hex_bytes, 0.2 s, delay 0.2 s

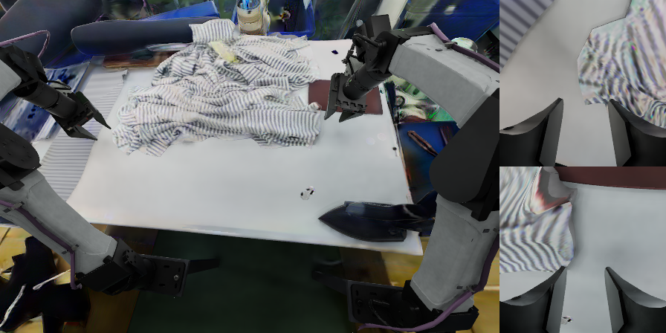R 219 497 383, -15 94 30, 97 19 -12, 42. L -510 490 360, -6 98 20, 73 -10 67, 50. Camera 566, -6 91 41, 100 7 0

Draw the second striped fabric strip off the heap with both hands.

8087B48167FF81B82E8338008008008008008006BB
